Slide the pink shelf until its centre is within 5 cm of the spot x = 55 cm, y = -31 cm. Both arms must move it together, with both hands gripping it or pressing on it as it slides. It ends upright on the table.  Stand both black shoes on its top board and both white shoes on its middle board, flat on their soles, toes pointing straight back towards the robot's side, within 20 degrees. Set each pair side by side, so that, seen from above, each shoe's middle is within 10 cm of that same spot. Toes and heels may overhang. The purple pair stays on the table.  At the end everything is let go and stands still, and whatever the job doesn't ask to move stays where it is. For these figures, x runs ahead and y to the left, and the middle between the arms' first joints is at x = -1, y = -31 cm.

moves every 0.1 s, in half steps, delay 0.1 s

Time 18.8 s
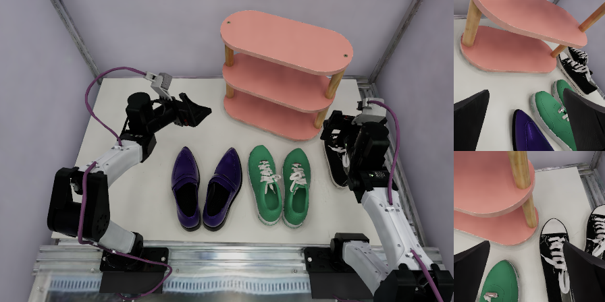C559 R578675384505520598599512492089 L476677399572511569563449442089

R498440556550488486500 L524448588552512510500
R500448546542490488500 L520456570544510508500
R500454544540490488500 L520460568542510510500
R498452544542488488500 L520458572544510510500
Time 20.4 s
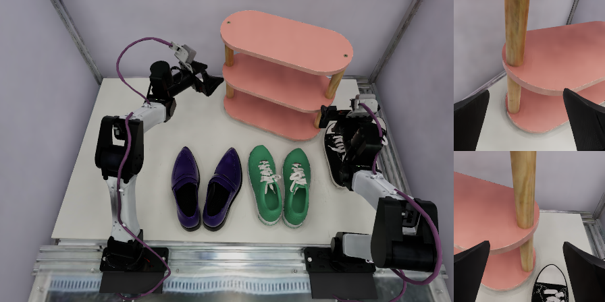C559 R579676399496494600600502504089 L485679440578496562561490422089

R502484502508500498500 L506468520518504504500
R502484502508500498500 L506468518518504502500
R500484502508500498500 L504466518518504502500
R500484502508500498500 L504470520516504502500
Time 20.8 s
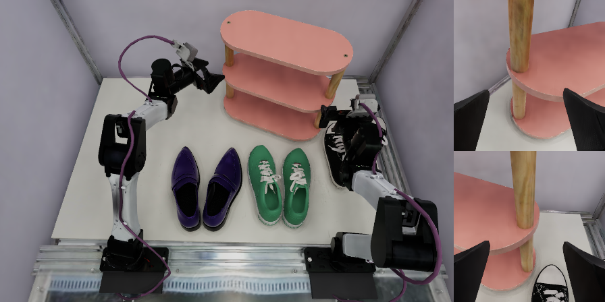C559 R579676400496494600600502504089 L485679442579494562561493421089

R500484502508500498500 L504472516516504502500
R500484502508500498500 L504472512514502502500
R500484502508500498500 L502472506512502502500
R500486502506500498500 L502470504512502502500
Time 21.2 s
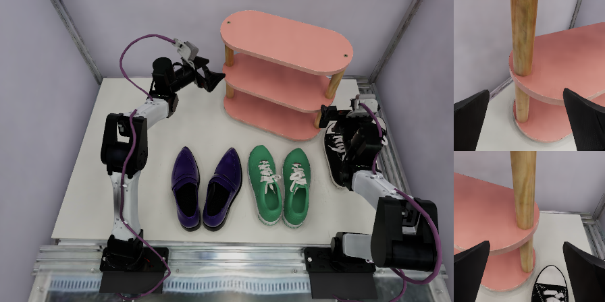C559 R579675400496493600600501504089 L486679444579494561561494421089

R500488500 L500470504512502500500
R502492500 L500470504512502500500
R502494500 L500470504512502500500
R500494500 L502470504512502500500
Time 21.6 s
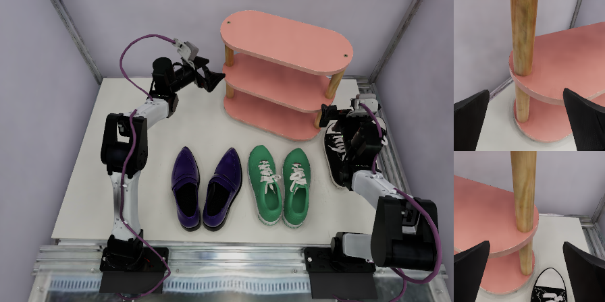C559 R580675400496492600600501504089 L486679444579493561561495421089

R500494500 L502470504512502500500
R500494500 L502472504510502500500
R500494500 L500476504510502500500
R500494500 L502476502510502500500
R500494500 L502478502510502500500
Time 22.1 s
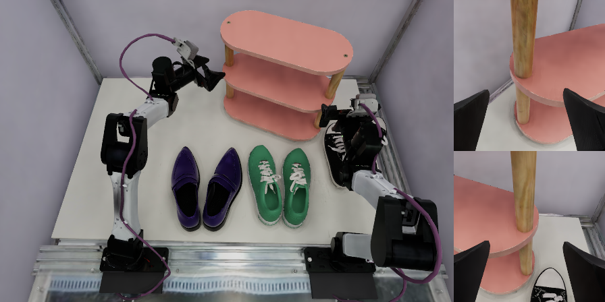C559 R580675400496492600600501504089 L486678444579493561561495421089

R500494500 L502478502510502502500
R500494500 L500478502510502502500
R500494500 L500478502510502500500
R500494500 L500478502508502500500
R500494500 L502478502508502500500
R500494500 L502478502508502500500
R500494500 L502478502508502500500
R500496500 L500478502508502500500
R500496500 L500478502508502500500
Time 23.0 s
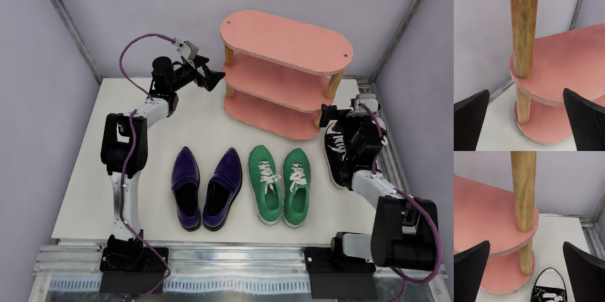C559 R580675400496492600600501504089 L486678444579493561561496421089

R500496500 L502482502508502500500
R500496500 L500486502506502500500
R500496500 L500486502506502500500
R500496500 L500486502506502500500
R500496500 L500486502506502500500
L500488502506502500500
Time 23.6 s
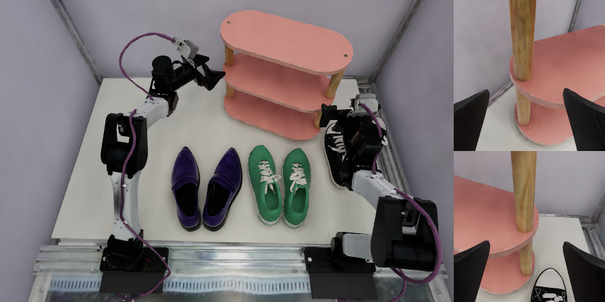C559 R579674400496491600600501504089 L486677444579492560560496420089

L500488502
L498492502
L498490502
R500496522502500500500 L510498520500498502500
R498494544504502500500 L524504536498496502500
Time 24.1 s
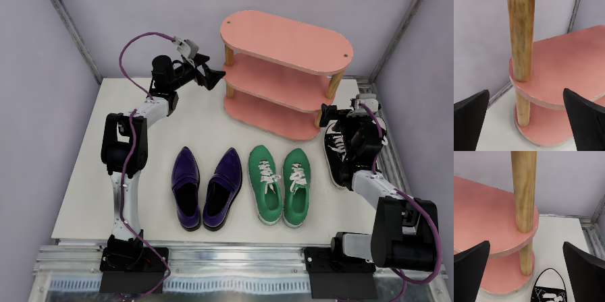C559 R579674400496491600600500504089 L486676445580491560560497420089

R494494574502502500480 L544506554496496502481
R490498592500502500480 L558516558492498502481
R490496572500502500486 L554520544490498504486
R488494566 L552514536492498504500
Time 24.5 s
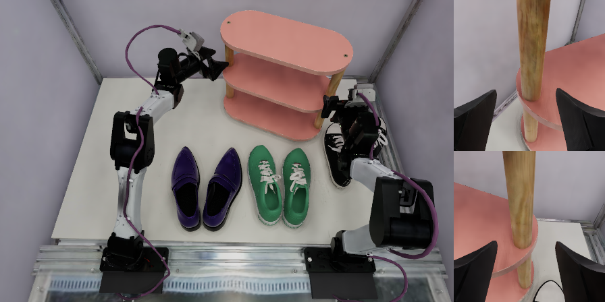C559 R579674411495492600600500505070 L493675453580490559559499419070

R492492562 L548504532494498502500
R494492558502502500460 L536492530500496500460
R494498548500502502460 L528496520500496500460
R494504526498502502460 L518506508496496502460
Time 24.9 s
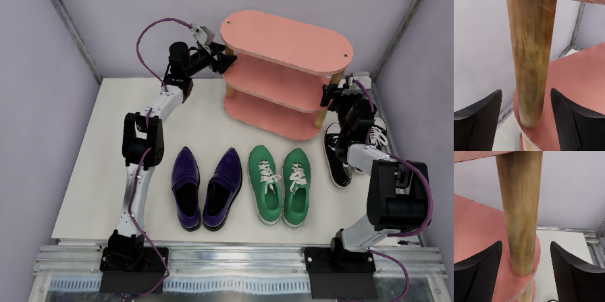C559 R578673419494490599600500506031 L500673457581489557558500418031

R500504516498504500467 L504508510494494502468
R502504512498504500470 L500508508496496502471
R502504512498504500471 L500508508496496502471
R500504512498502500471 L496504508498494500471
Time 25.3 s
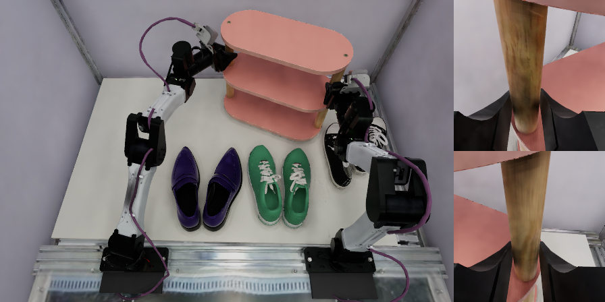C559 R578673419494490599600500506030 L501673457581489557558500418029

R496504512 L492500508500492500490
R484504518498496500490 L476496502502488500490
R472504524498490500490 L458492498504482498490
R452506532498484500490 L432494486502476500490
